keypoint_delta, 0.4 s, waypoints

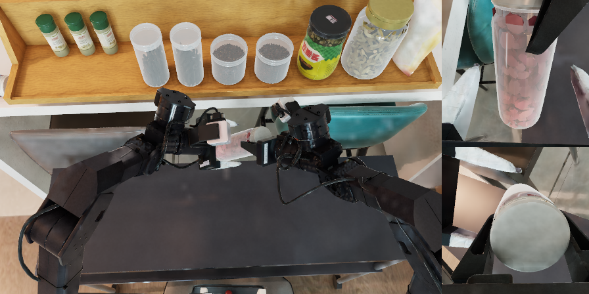R 67 718 370, -66 56 50, 75 47 46, 57. L 24 729 373, 85 49 21, 8 28 -96, 82. Camera 776, -1 89 45, 100 1 0

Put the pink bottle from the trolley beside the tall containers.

R500500500531519519469481481 L523512506497489538505510461
